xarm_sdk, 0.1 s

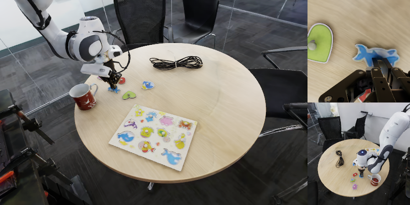R 578 190 18, 0 0 -100, -50 86 0, 12. Camera 341 -493 589, 39 56 -73, 75 -65 -9
arm.set_servo_cartesian([578.3, 189.7, 17.7, -179.9, -0.2, -149.8])
arm.set_gripper_position(119)

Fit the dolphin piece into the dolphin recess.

arm.set_servo_cartesian([576.6, 184.6, 61.8, -179.9, -0.2, -150.7])
arm.set_gripper_position(0)
